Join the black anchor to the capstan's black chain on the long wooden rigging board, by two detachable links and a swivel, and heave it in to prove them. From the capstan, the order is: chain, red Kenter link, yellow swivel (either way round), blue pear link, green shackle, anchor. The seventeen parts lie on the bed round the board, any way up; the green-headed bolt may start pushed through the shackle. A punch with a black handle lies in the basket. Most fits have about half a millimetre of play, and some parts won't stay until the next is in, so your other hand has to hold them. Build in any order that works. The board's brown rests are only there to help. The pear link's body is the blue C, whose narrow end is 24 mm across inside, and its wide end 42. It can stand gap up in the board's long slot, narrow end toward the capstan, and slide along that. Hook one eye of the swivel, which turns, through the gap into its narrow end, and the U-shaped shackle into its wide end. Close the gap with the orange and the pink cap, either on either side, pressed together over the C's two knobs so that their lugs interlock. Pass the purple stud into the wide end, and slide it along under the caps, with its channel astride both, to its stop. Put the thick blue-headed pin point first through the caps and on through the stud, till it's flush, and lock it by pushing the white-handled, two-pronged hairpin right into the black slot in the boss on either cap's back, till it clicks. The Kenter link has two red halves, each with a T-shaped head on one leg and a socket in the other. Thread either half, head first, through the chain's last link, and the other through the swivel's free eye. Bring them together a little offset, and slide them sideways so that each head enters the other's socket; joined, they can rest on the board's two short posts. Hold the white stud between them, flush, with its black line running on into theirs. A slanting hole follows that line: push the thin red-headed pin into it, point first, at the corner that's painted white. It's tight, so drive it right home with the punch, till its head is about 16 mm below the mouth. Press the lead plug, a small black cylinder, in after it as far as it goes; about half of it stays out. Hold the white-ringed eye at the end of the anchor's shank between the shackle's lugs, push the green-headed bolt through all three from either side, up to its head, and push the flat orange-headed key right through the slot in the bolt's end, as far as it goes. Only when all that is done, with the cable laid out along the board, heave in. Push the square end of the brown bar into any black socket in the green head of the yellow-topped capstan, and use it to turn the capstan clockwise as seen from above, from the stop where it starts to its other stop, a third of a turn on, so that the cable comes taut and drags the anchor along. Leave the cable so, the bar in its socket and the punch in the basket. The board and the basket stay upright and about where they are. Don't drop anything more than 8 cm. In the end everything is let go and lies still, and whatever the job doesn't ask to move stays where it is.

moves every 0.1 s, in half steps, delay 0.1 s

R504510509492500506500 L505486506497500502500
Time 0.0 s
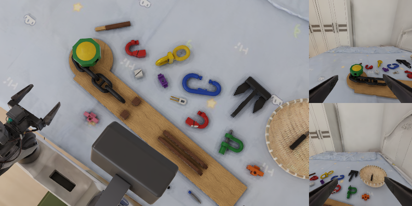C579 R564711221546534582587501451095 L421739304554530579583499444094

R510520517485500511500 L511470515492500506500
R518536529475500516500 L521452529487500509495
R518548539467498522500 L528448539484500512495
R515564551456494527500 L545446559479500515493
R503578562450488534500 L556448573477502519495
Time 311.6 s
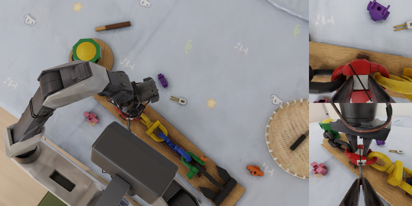C579 R477785281505573568600500493007 L478787300500600499585499448027

R498502511
R501502509
R501500509
R499500513
R498500511
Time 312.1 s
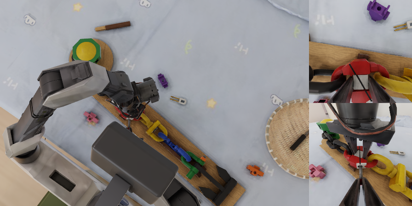C579 R477785284505573568600500493007 L478787300500600499585499448027

R500502510501502502494
R499500513
R500500510
R501500512
R499500513
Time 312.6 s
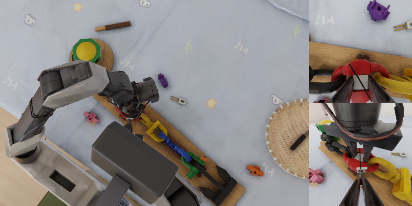C579 R477785286505573569600500492007 L478787300500600499585499448027

R501500512
R500500510
R499500513
R501500512
R501500509
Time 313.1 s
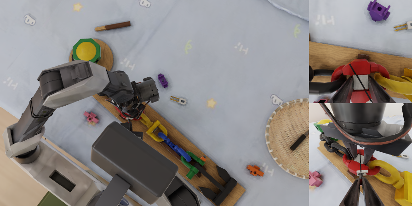C579 R477785288506573568600499493007 L478787301500600499586499448027

R502500506
R502500506
R502500506
R502500506
R502500506
R502502506
R502500506
R502500506501502502514
R502500506501502502507
R502500503
R498502497
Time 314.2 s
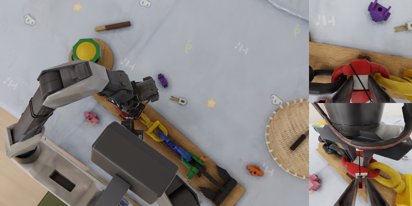C579 R478785289506572569600500491014 L478787301500600499586499448027

R496500495
R498500497
hold
R496498488
R495496479
R497498475
R500496480
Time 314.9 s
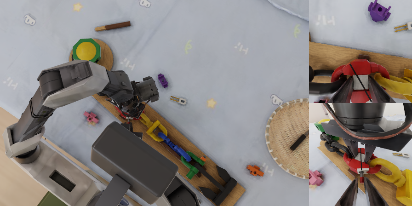C579 R476786286505573568600500493014 L478787301500600499586499448027

R503496488
R502502493
R503508498
R503514498499500498500
R503516498
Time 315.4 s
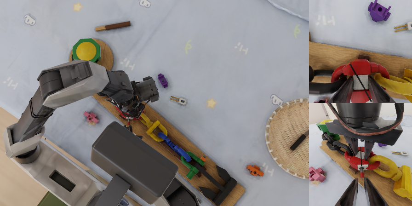C579 R476786285504572569600501492014 L478787301500600499586499448027

R504512499498500497486
R507508500498500497486
R506504501
R506502501
R506502501
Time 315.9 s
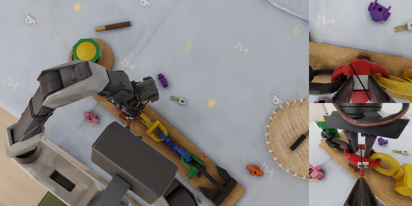C579 R476787284505573568600500493000 L478787301500600499586499448027

R504502502
R504502502
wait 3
R500498507
R499498513
R501498514
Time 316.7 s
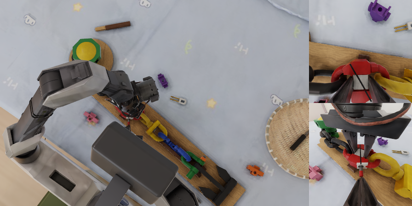C579 R477788285506573568600499493000 L478787301500600499586499448027

R501498512
R501496512
R501494514
R501494514504502502500 L499500498
R500492517505502504500
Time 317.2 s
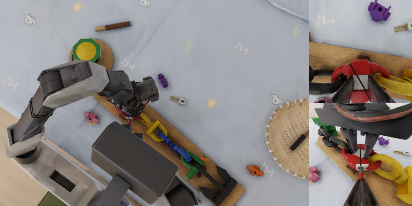C579 R477789287506574567600498494000 L478787301500600499586499448027

R500490517505502504500
R501488519505502504500
R501486522505504504500
R502486523505504504500 L498500497
R500484524506504505500
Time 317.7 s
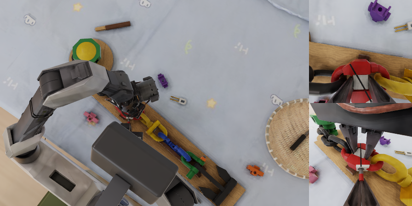C579 R477790287506575566600497494000 L478787301500600500586499448027

R502480526506504505500 L498500497
R502474530509506506500 L497500492
R504468532512508506500 L497502490496502501490
R504466532513508508500 L494502485494502502490
R505464534513508508500 L494502482494502502490
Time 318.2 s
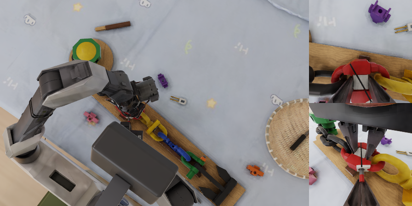C579 R477790288505576565600497495000 L478787301501600500586499449027

R505464534515508507500 L494502482494504502490
R505464534515508507500 L494502482494504502490
R502468523512508506500 L495502486
R499472513510506507500 L496500491497502502490
R499476506509504506500 L498500494498500501490
R499480498505504504500 L499500498500500500490
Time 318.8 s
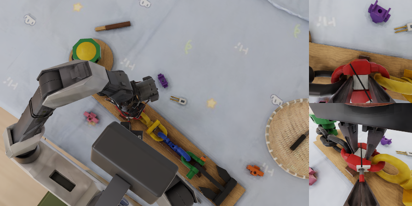C579 R477790288505575566600498494000 L478787301501600500586499448027

R499480491505502504500
R495482486
R495484486
R496488491
R497494490
